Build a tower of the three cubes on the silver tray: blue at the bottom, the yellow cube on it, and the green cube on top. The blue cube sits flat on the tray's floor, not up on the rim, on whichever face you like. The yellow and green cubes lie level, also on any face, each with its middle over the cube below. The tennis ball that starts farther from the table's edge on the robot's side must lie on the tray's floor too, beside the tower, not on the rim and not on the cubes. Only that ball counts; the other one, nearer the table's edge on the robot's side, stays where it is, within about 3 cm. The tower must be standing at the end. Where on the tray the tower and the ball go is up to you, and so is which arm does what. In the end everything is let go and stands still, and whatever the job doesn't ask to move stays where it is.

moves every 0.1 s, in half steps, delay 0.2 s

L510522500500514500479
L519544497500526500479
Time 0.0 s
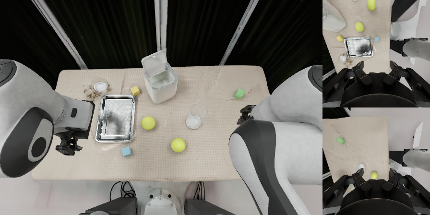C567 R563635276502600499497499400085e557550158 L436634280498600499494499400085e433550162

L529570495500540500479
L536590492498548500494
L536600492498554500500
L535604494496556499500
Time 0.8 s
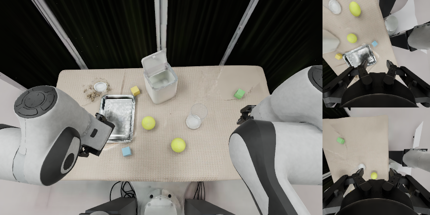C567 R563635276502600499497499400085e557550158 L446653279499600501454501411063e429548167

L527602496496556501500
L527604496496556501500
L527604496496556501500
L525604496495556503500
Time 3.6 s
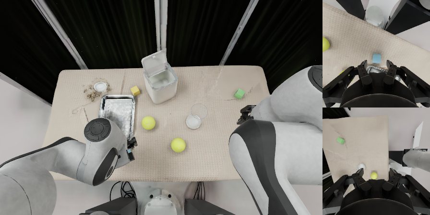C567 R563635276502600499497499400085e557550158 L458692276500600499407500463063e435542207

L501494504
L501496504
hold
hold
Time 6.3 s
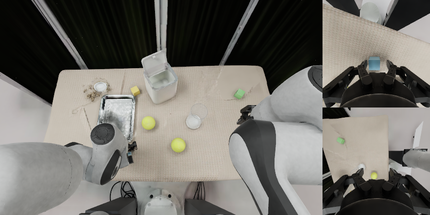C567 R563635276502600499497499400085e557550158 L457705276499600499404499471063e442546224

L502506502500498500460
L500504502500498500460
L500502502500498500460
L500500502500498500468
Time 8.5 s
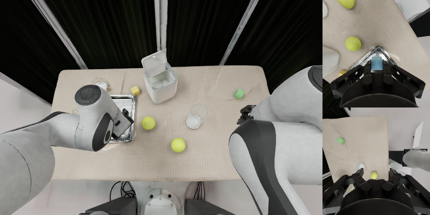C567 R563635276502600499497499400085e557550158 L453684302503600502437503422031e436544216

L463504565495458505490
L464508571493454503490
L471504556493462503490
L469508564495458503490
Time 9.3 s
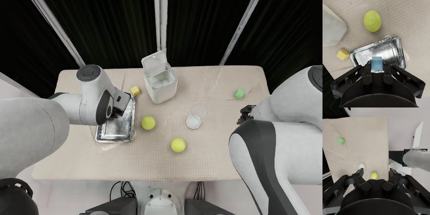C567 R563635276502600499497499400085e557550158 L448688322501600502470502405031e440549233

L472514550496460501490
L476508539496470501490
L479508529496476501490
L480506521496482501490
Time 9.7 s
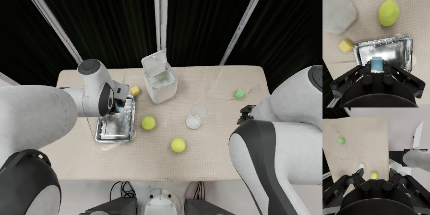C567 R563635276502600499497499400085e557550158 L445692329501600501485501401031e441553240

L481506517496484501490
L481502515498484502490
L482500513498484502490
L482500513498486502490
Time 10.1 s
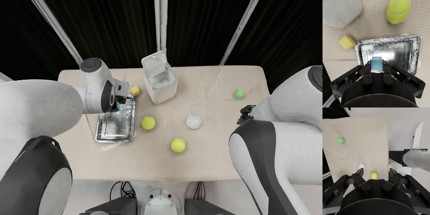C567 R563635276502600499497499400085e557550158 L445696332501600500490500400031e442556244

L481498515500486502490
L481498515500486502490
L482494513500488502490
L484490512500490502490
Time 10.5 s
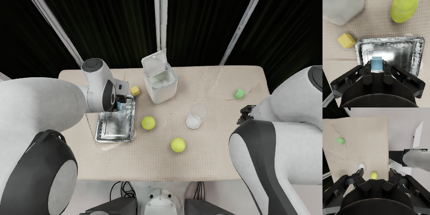C567 R563635276502600499497499400085e557550158 L444699333501600499494500400031e443558247

L484484510502492502490
L485482508502492500490
L485480506502492500490
L485480506502492500490
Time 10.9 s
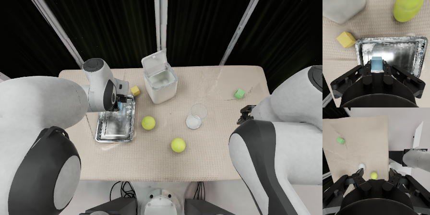C567 R563635276502600499497499400085e557550158 L444700334501600499495499400031e443559248

L485482504502494502490
L490484500
L495486495
L499488494
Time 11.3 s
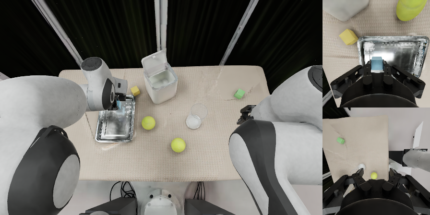C567 R563635276502600499497499400085e557550158 L442699335500600500498500400031e443559248

L501490492
L502492490
L500494490
L500498488
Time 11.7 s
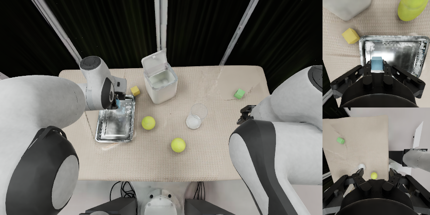C567 R563635276502600499497499400085e557550158 L442697336501600501499501400031e443558247

L500500490
L499502492
L501500496
hold
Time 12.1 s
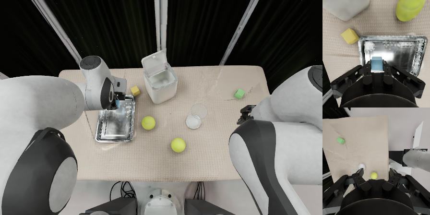C567 R563635276502600499497499400085e557550158 L442697334500600500498500400031e442558247

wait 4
L500512502
L502522502
L505532505
L507538507
L506540511
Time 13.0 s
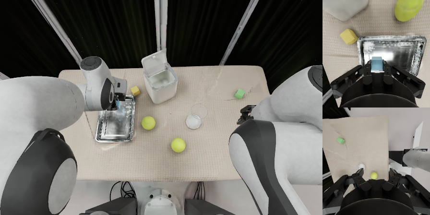C567 R563635276502600499497499400085e557550158 L442697333500600499498499400031e443558247

L506540513
L506536515
L505532517
L505528517
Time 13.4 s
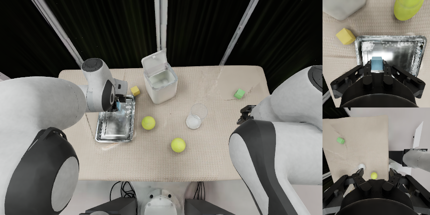C567 R563635276502600499497499400085e557550158 L442700333499600499498499400031e443558247

L507526517
L507526517
L507526517
L506524515
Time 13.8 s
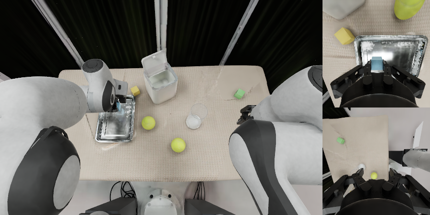C567 R563635276502600499497499400085e557550158 L442700333499600499497499400031e443559248

L506518515
L504510513499498496532
L502500511499498496532
L501494506499498496532
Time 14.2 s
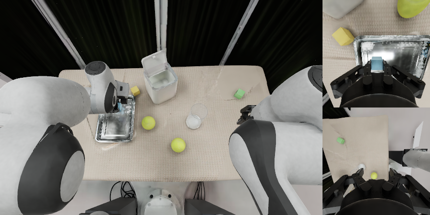C567 R563635276502600499497499400085e557550158 L443704334498600500497500400031e444561250

L498492500499498496525
L499464496498500498512
L501436492
L514418504500490490500
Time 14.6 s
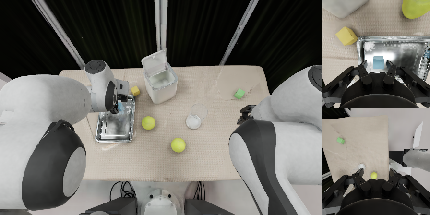C567 R563635276502600499497499400085e557550158 L443704336500600500499500400063e443561251

L524406516503476482500
L534414528506464477500
L541430535506458473500
L547454538506456473500
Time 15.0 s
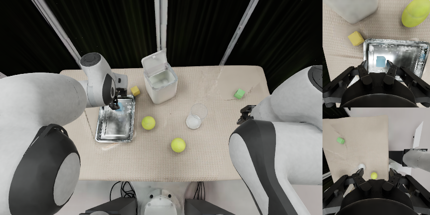C567 R563635276502600499497499400085e557550158 L446694340507600502508502400063e442559248

L550472542504454472500
L536484528503468480500
L533496532503470482500
L529506533503470484500
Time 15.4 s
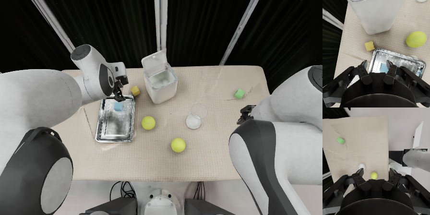C567 R563635276502600499497499400085e557550158 L453687347520598509530502405063e441558247

L528512537505470485500
L519514531504478490500
L514520525503484494500
L511520520503486494500
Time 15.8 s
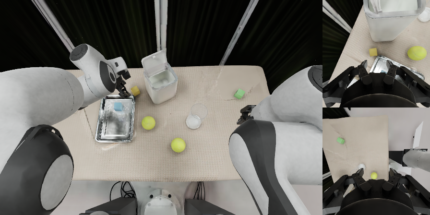C567 R563635276502600499497499400085e557550158 L457688351527595513543501410063e441559249

L509520518503486494500
L507520517503488496500
L506520515503490496500
L506518515503490496500
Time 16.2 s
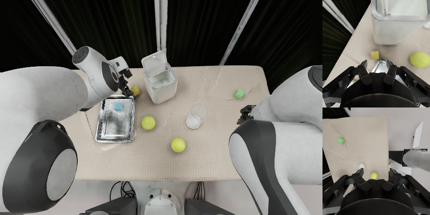C567 R563635276502600499497499400085e557550158 L459690353530594516548499412063e441561251

L508518515503490496500
L504514513502492498500
L502508511
L501504508
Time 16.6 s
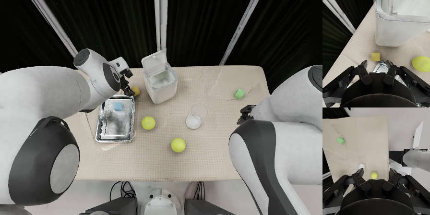C567 R563635276502600499497499400085e557550158 L460693355531593517552498415063e441563253

L501502506
L499500504
hold
hold
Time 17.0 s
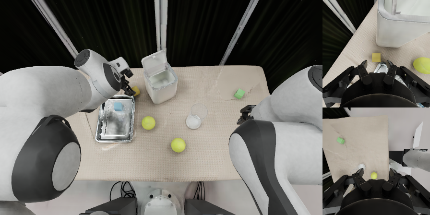C567 R563635276502600499497499400085e557550158 L460693355531593518552498415063e441563254

hold
hold
hold
hold
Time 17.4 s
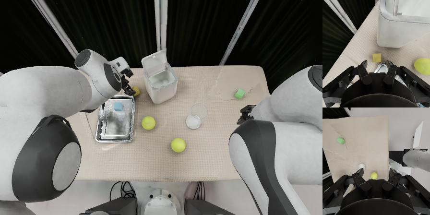C567 R563635276502600499497499400085e557550158 L460693356531593518553499415063e441563254

hold
hold
R511512520500504500479 L508520501
R522524540500508500479 L514538504
R533540562500514500480 L517550507
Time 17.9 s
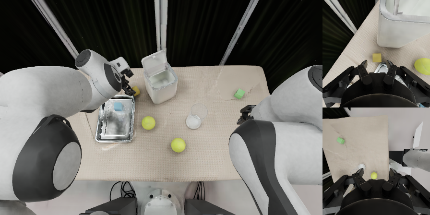C567 R563635276502600499497500400084e557549160 L460693356531593518553499415063e441564255

R543552576498518500500 L519554509
R546558582496518499500 L518550515
R549560589494518499500 L513538518
R548558591494518499500 L511526518
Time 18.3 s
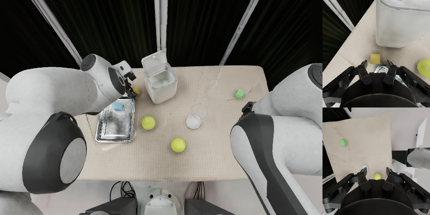C567 R567640284501600502491502400064e557547167 L463701355530594518554499416063e442567257

R548558591496520499500 L507518517
R550556591496520499500 L506510515
R548558591496520499500 L504506513
R548556591496520497500 L502502511
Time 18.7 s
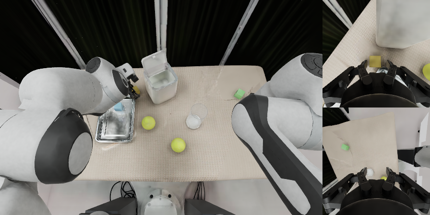C567 R573648295501600501482501402064e558543184 L464705356530594518554499416063e442570260

R548558591498520498500 L503500509
R548560591498518498500 L503500509
R549560589498518500500 L503500509
R547562589498518500500 L501500508
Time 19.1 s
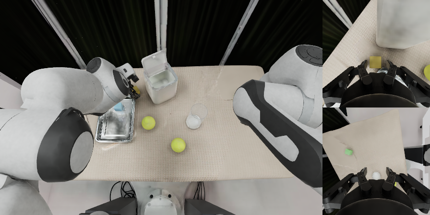C567 R579655306501600500474501403064e560542200 L464705357530594518555499416063e442571260

R546562590498520500500 L499502506
R544562590498520500500 L500502502
R542564592500520502500 L500502500502502500460
R542564592500520502500 L498500500502500500460
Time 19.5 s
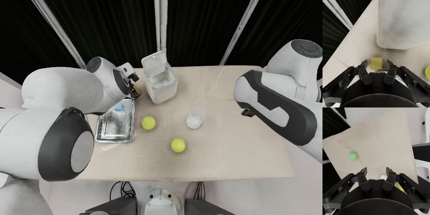C567 R586663317501600500466500406064e563544215 L464705358531593519553499416063e442571261

R542566592500520502500 L498498500502500500460
R542566590500522502500 L500498498500500500460
R540568590500522502500 L500498498500500500468
R540568590502520502500 L500498498500500500467
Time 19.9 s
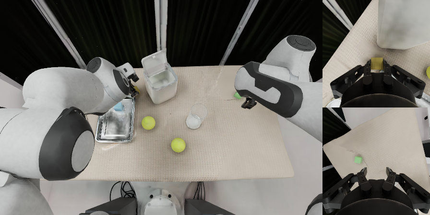C567 R592671328501600499459500409064e566549228 L464705358530593519553500415032e442571261

R540570590502520502500 L500496498500500500467
R541572588502520502500 L498496498
R539574587502520502500 L498496498
R536582581502518502500 L498494498
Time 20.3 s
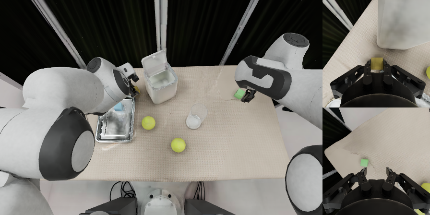C567 R598679339501600499451500413064e569557241 L464705358531593519553500415032e442571261

R532588576502514500500 L498494498
R525572559502512500500 L498494498
R515548543502508500500 L499468496
R508526528502506502500 L501442496
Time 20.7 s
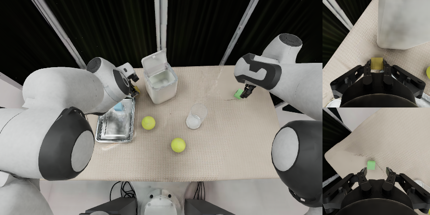C567 R602690347501600499446500416064e571565250 L464705358531593519553500415032e442571261

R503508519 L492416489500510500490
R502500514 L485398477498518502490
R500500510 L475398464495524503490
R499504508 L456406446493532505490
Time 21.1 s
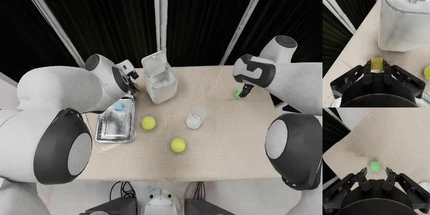C567 R603693350501600500445500416064e572569254 L465697360532592521551501414032e441568258

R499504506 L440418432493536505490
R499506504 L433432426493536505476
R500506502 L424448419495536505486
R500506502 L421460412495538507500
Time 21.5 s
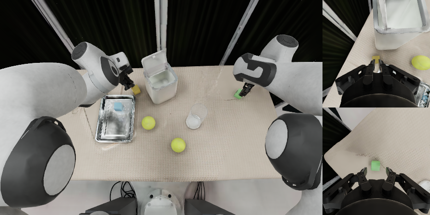C567 R603692351500600500444500417064e572569254 L460684356536592516538501407001e438561251

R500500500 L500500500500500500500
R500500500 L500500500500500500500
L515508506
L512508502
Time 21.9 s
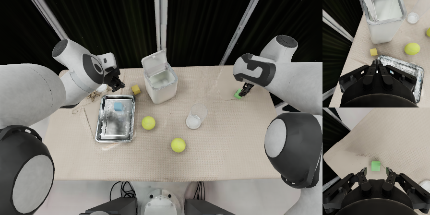C567 R603693351500600500444500417064e573569255 L453679352537592514529503404001e435557246

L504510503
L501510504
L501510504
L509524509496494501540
